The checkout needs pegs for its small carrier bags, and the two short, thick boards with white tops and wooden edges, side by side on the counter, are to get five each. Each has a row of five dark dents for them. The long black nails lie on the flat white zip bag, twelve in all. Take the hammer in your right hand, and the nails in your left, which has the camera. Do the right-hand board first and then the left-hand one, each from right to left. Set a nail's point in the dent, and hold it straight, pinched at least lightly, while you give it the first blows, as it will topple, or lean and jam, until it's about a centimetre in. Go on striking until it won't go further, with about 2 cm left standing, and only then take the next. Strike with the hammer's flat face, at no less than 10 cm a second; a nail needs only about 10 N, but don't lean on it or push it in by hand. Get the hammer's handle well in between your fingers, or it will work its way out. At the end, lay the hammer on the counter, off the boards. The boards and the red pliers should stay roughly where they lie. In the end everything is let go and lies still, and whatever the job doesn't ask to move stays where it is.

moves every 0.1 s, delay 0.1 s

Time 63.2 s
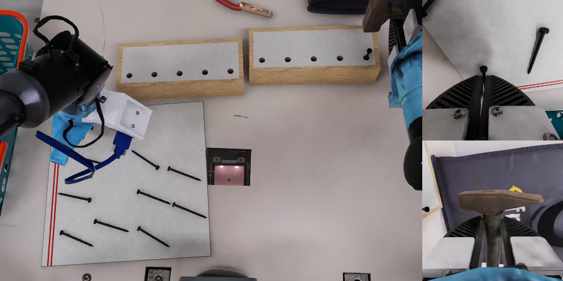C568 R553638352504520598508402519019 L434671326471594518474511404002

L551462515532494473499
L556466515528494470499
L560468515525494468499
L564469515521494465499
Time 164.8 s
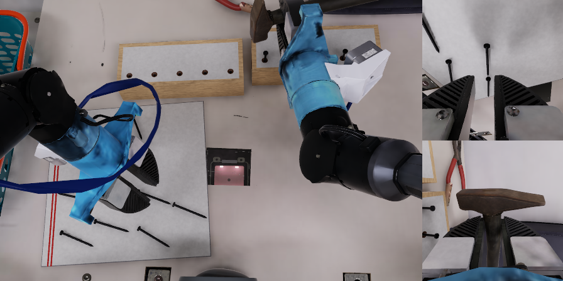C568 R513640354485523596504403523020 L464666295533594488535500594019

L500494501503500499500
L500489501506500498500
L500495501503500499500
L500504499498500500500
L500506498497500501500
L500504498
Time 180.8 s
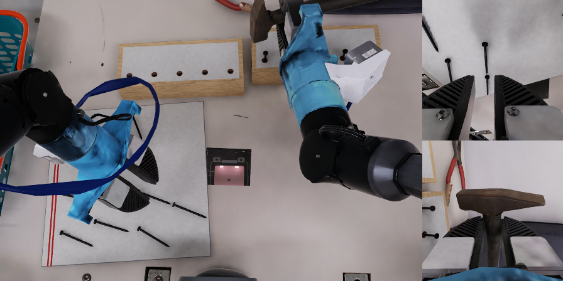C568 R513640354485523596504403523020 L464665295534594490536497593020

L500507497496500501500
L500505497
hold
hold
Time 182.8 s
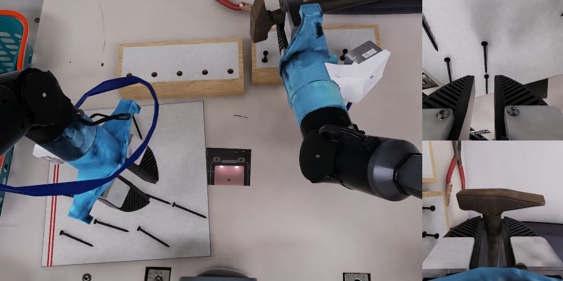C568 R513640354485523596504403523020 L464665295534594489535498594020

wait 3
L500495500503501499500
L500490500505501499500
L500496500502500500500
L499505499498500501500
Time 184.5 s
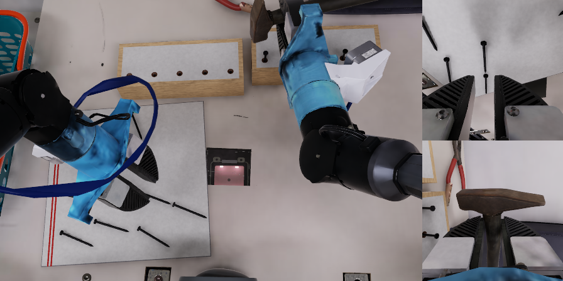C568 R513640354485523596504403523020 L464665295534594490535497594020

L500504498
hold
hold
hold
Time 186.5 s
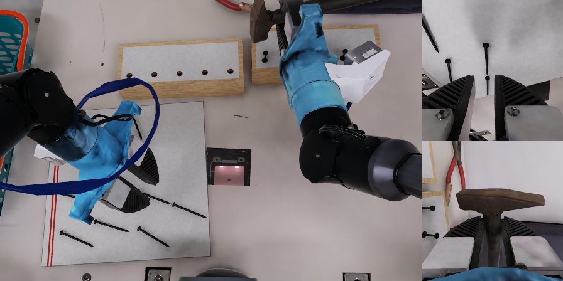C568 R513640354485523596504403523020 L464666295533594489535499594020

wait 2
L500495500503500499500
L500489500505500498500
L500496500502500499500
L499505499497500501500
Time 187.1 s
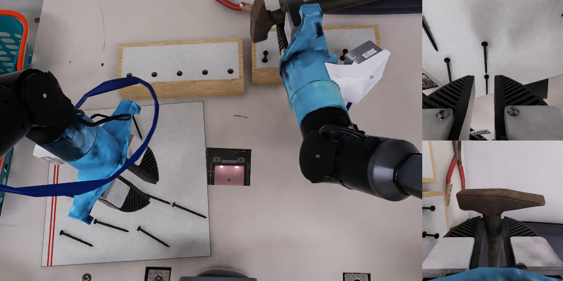C568 R513640354485523596504403523020 L464665295534594490535497594020

L499506498497500501500
L500504499
hold
hold
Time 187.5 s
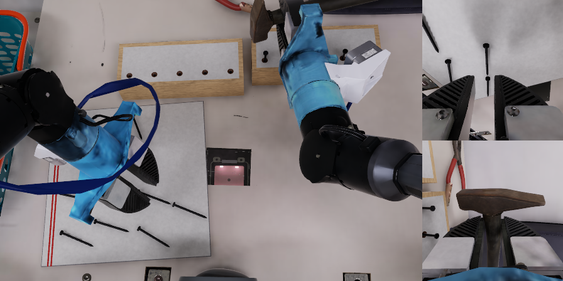C568 R513640354485523596504403523020 L464666295533594488535499594020

L500495500503500499500
L500489500505500498500
L500495500502500499500
L500504499497500501500
L499506498497500501500
L500504499
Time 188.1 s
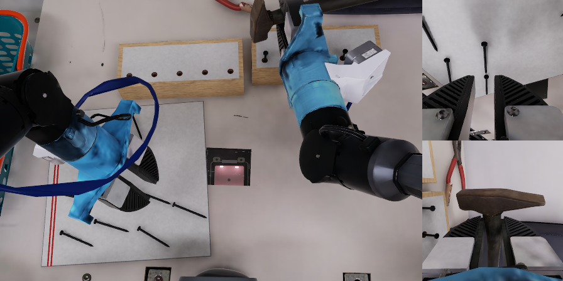C568 R513640354485523596504403523020 L464665295534594489535498594020

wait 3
L500495500502500499500
L500489500505500498500
L500495500502500499500
L499504499498500501500
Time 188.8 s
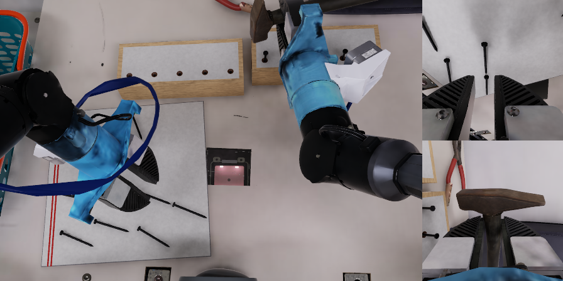C568 R513640354485523596504403523020 L464665295534594490535497594020

L499506498497500501500
L500504498
hold
hold
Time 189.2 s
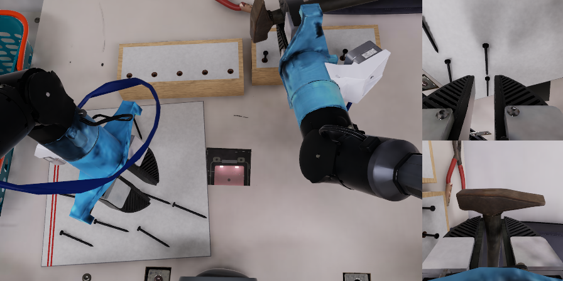C568 R513640354485523596504403523020 L464666295533594489535499594020

hold
L500495500502500499500
L500489500505500498500
L499496500502500499500
L499504499498499500500
L499506498496500501500
L499504498
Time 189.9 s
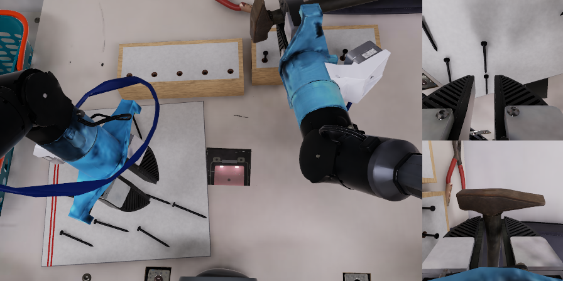C568 R513640354485523596504403523020 L464665295534594489535498594020

hold
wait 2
L500494500503499499500
L500489500505499498500
L500495500502500499500
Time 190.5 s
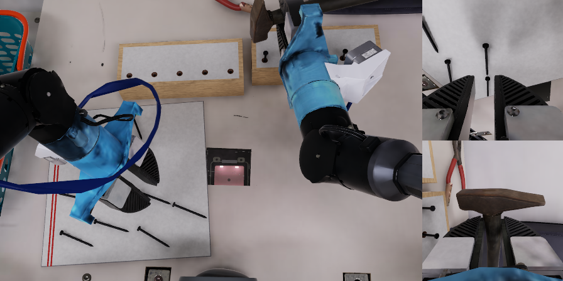C568 R513640354485523596504403523020 L464665295533594489535498594020

L499504499498500500500
L499506498497500501500
L500504498
hold
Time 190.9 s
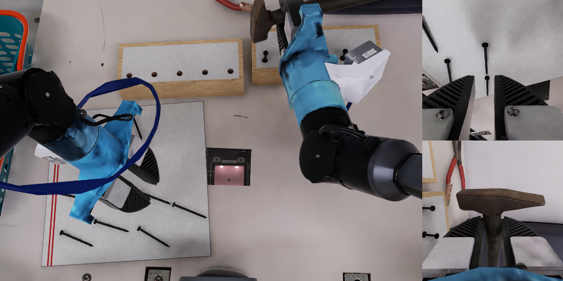C568 R513640354485523596504403523020 L464666295533594489535499594020

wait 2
L500495500502500499500
L500489500505500498500
L500496500502500499500
L500504499498500500500
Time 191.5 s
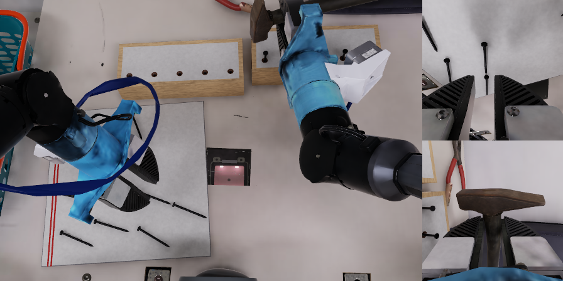C568 R513640354485523596504403523020 L464665295534594490535497593020

L499506498496499501500
L499504498
hold
hold
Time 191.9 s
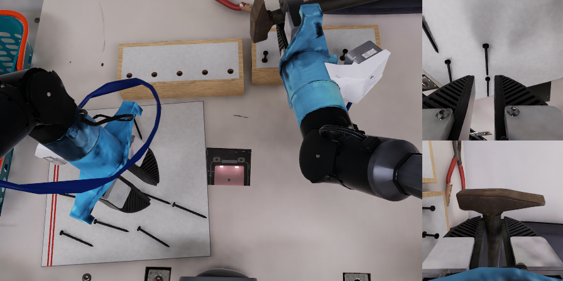C568 R513640354485523596504403523020 L464666295533594488535499593020

hold
L500494500503500499500
L500489500505500498500
L500495500502500499500
L500504499498500500500
L500506498497500500500
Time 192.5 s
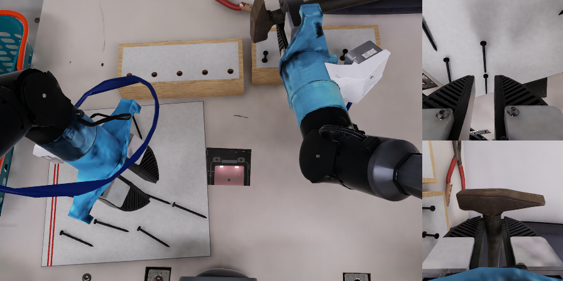C568 R513640354485523596504403523020 L464665295534594490535497593020

L500504498
hold
hold
hold
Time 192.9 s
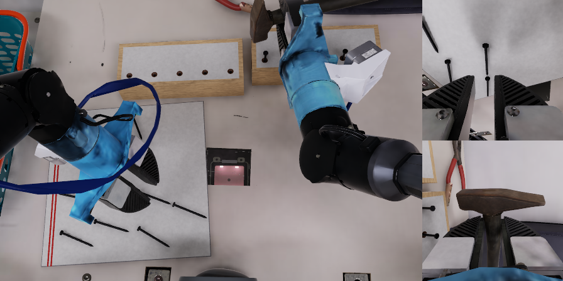C568 R513640354485523596504403523020 L464666295533594488536499593020

L500495499502500499500
L500489500505500498500
L501495500502500499500
L500504498497500500500
L500506497496500501500
L500504498
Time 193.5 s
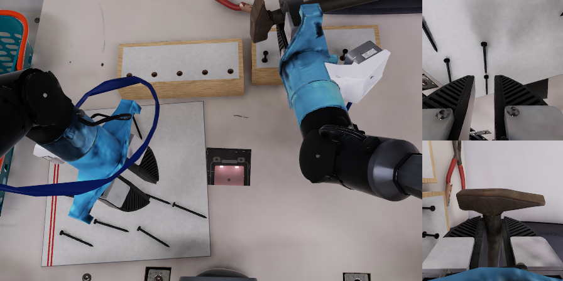C568 R513640354485523596504403523020 L464665295533594489536498593020

hold
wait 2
L501494500503500499500
L501489500506500498500
L500495500503500499500
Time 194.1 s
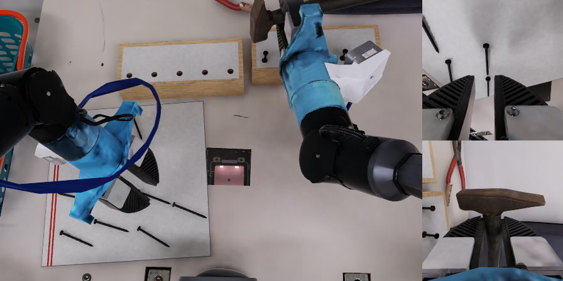C568 R513640354485523596504403523020 L464665295533594489536499593020

L500504499498500500500
L500507498497499501500
L500505498
hold
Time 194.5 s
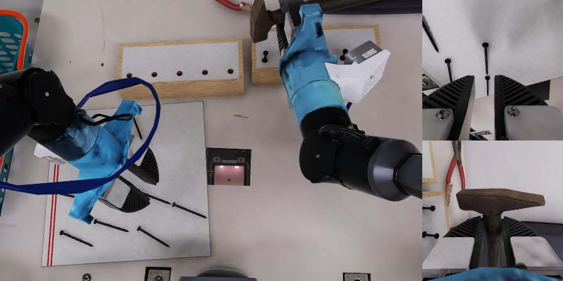C568 R513640354485523596504403523020 L464665295533594489536499593020

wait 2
L500496500502500499500
L500490500505500498500
L500496500502500499500
L500505499498500500500
L500506498497500501500
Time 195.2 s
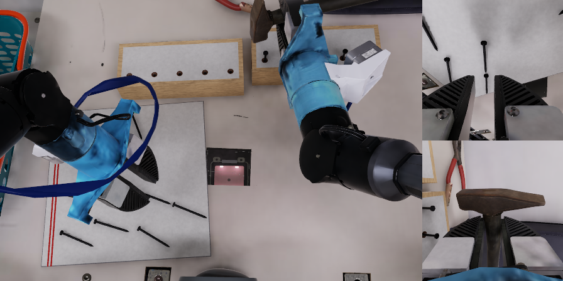C568 R513640354485523596504403523020 L464664295534594490536497593020

L500504499
hold
hold
hold
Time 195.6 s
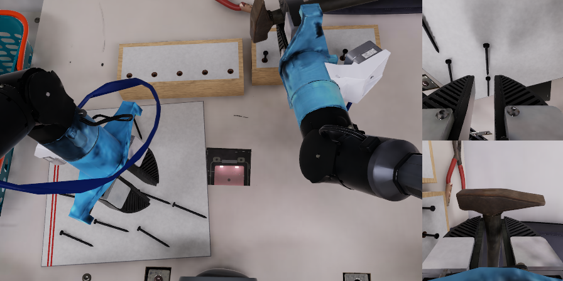C568 R513640354485523596504403523020 L464666295533594488536499593020

L500495501503500499500
L500490501505500498500
L500496500502500499500
L501504499498500500500
L500505499
L500504499
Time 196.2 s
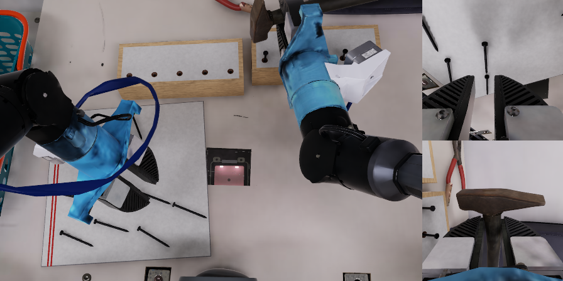C568 R513640354485523596504403523020 L464665295533594489536498593020

hold
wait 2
L501495500503500499500
L501489501506500498500
L501495500502500499500
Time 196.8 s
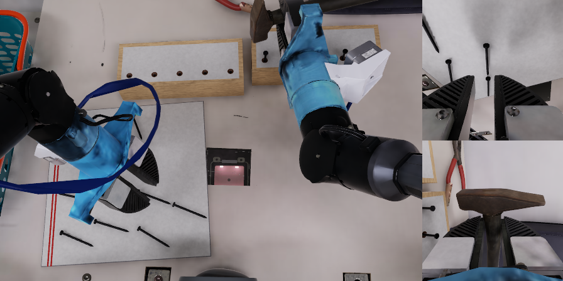C568 R513640354485523596504403523020 L464665295533594489536499593020

L501504499498500500500
L500506499497500501500
L500504499
hold
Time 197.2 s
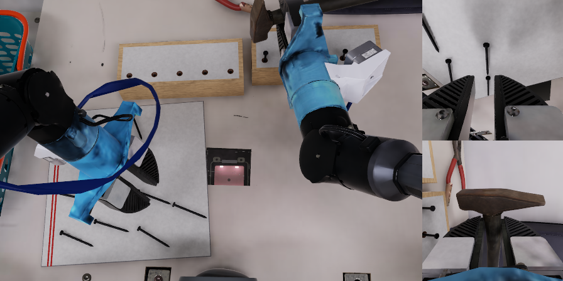C568 R513640354485523596504403523020 L464666295533594488535499593020

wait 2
L501494501503500499500
L500489501506500498500
L500495501503500499500
L500504499498500501500
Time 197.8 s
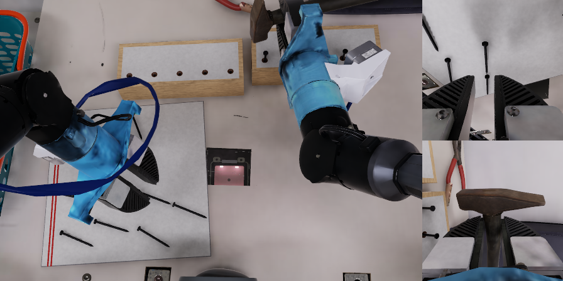C568 R513640354485523596504403523020 L464665295534594490535497593020

L500506499497500501500
L500505499
hold
hold
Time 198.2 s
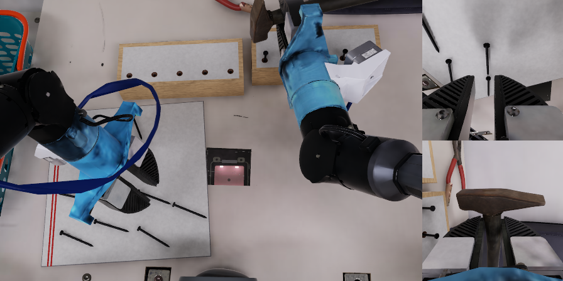C568 R513640354485523596504403523020 L464666295533594488535499593020

hold
L500499501503506500500
L500498501505512501500
L500497501509523502500
L500496500512531503500
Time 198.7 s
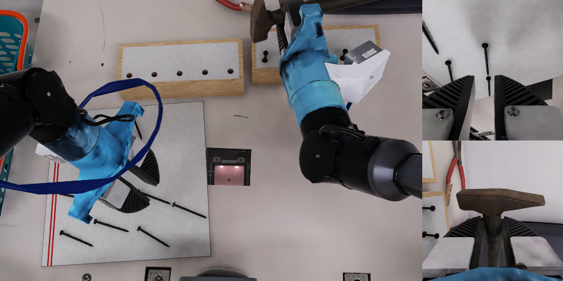C568 R513640354485523596504403523020 L464666295532594488542497591020

L499496499513537504500
L499495499514539504500
L499494499513541504500
L499494499513541504500
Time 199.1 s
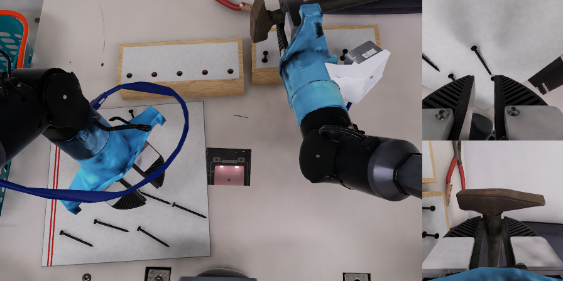C568 R513640354485523596504403523020 L464665295525596490573488567020

L499494499512541504500
L500494499512541505500
L500494499511541505500
L500494500511541505500
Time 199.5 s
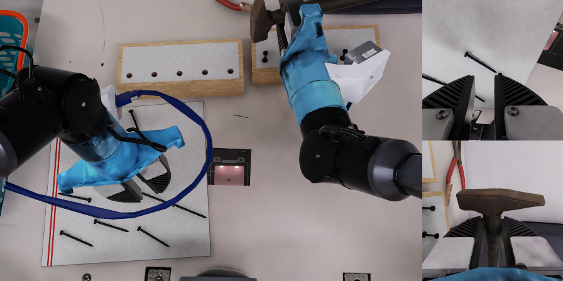C568 R513640354485523596504403523020 L464665295517598492595486527020

L499494500510542505500
L499494500509542506500
L500495500508542506500
L500496500508541506500
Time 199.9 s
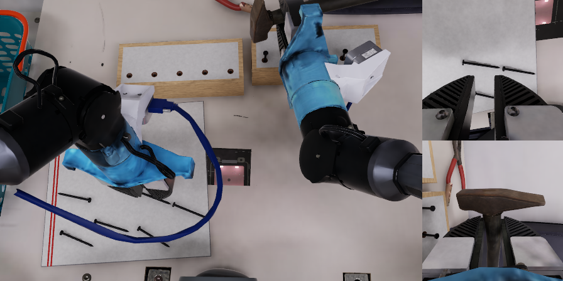C568 R513640354485523596504403523020 L464664295510599495598490486020

L500497500507541507500
L500498500506541508500
L499498501505542508500
L499499501504542509500
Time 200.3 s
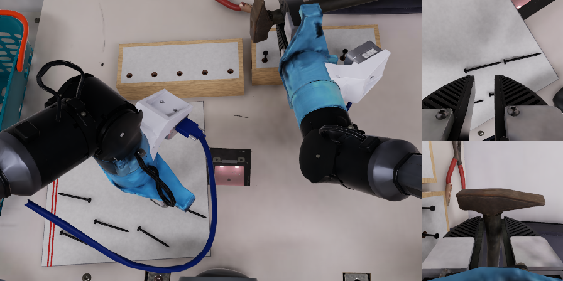C568 R513640354485523596504403523020 L464663295501600500579499439020

L499500500504541509500
L500501500503541510500
L499502500502541511500
L499503500501541512500
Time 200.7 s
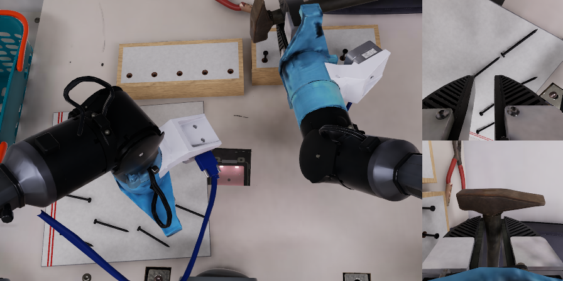C568 R513640354485523596504403523020 L465663295494600505548507413020

L499503501500541512500
L499503501500540512500
L498503501500537512500
L498503501499535512500
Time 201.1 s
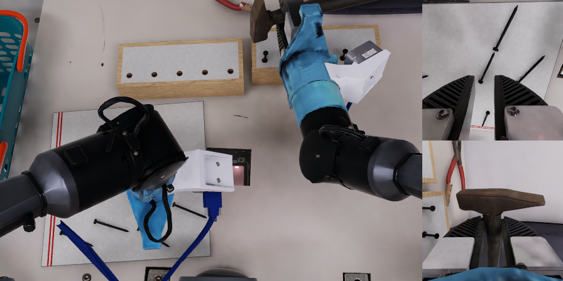C568 R513640354485523596504403523020 L465665295484598511498511401020

L497502501499527510500
L496502500499520508500
L497501500499511505500
L497501499500506504500
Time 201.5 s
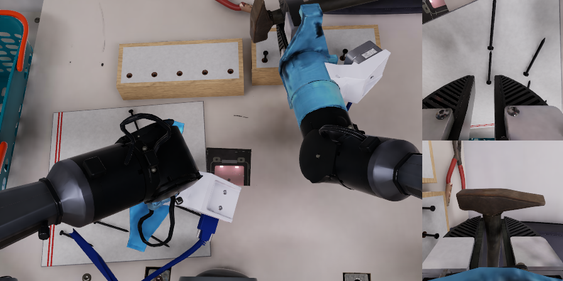C568 R513640354485523596504403523020 L466666296480597515470509405020

L496501498500503503500
L497500499
L496500499
L496500499
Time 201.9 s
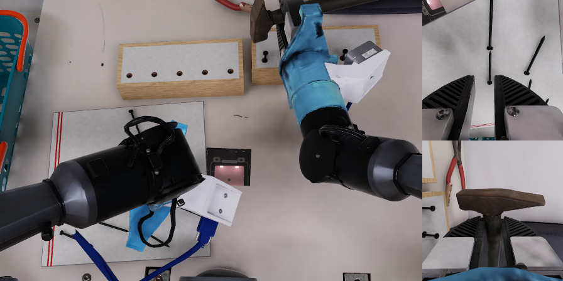C568 R513640354485523596504403523020 L466666296479596516467508406020

L497500499
L498500499
hold
hold
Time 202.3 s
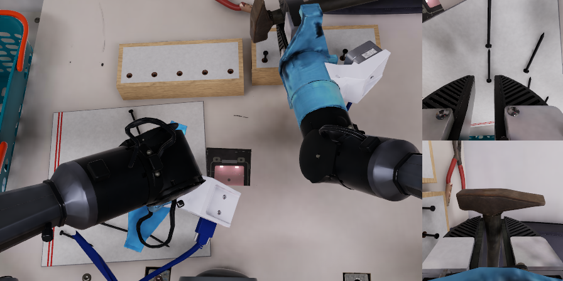C568 R513640354485523596504403523020 L465666296478596516466508406020

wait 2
L500499500500494498500
L500499499501488495500
L500497499501476492500
L501496500501467488500
L502494500502461486500
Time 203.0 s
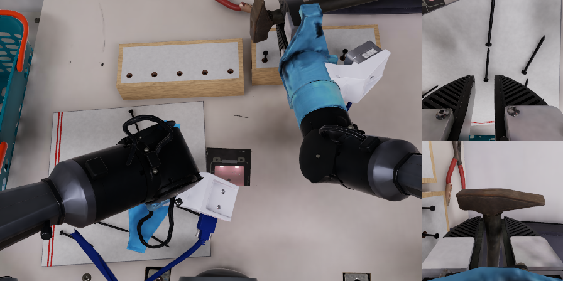C568 R513640354485523596504403523020 L464666295478597514479509403020

L504493501502459485500
L505493502502458486500
L506493503502457486500
L506493504501457486500
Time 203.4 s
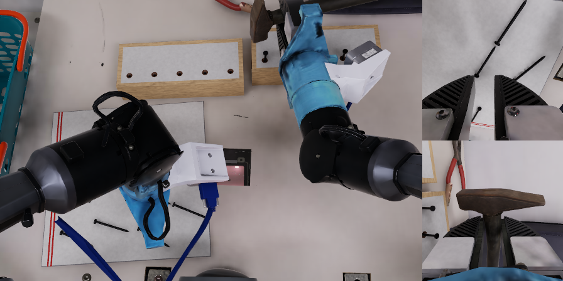C568 R513640354485523596504403523020 L463665294484599506523510403020

L506492504501457486500
L506493505501457487500
L506493505500457488500
L506494505499457489500
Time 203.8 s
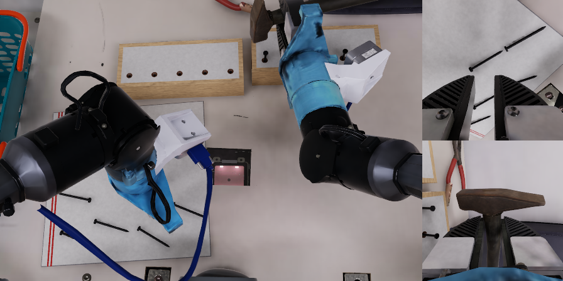C568 R513640354485523596504403523020 L462664294493600500564505424020

L505495505499457489500
L505495506498457489500
L505495506498457490500
L505496505497457490500
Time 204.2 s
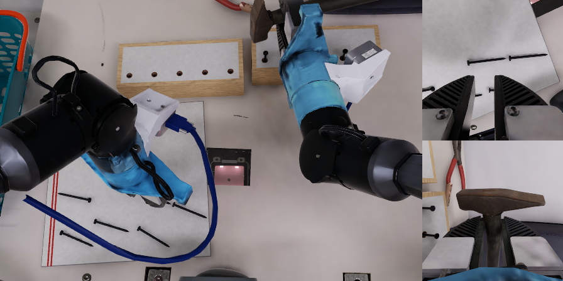C568 R513640354485523596504403523020 L462664294502600495592497460020

L504496505496457491500
L504497506495457491500
L504497506494457492500
L504498506494457492500
